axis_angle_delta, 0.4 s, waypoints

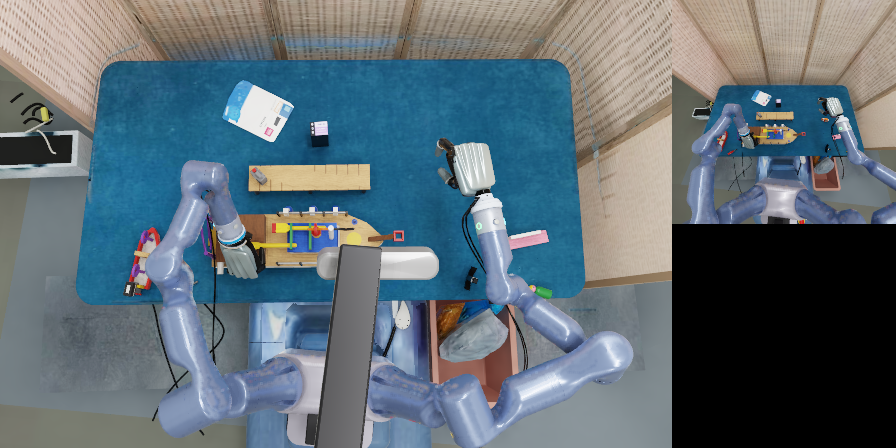R 501 -200 331, 19 65 -74, 88 23 42, 25, tips -32 85 129, -31 132 131, -28 83 92, -42 84 79, -72 98 93. L 319 245 119, 51 3 -86, -86 -4 -51, 9, tips 15 87 120, 12 119 121, 15 85 84, 29 85 71, 58 99 87. Camera 167 9 1422, 17 1 -99, 6 -100 0

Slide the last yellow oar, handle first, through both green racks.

right position: 0.0 0.0 0.0; gripper: 3.0; thumb: 0.0 0.1 0.0; index: 0.0 0.0 0.0; little: 0.0 0.0 0.0
left position: 0.1 -1.2 0.1; rotation: -0.83 -0.05 0.56 0.3; gripper: 0.0; thumb: 0.0 0.0 0.0; index: 0.0 0.0 0.0
